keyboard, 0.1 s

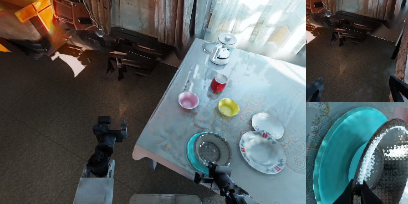R 242 721 128, -9 72 69, 14 -68 72, 8. L -191 619 295, 0 37 93, 100 0 0, 89. Base. Head 0 57. Camera 763, -2 84 54, 100 2 0

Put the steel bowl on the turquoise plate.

R> a1 w1 z24
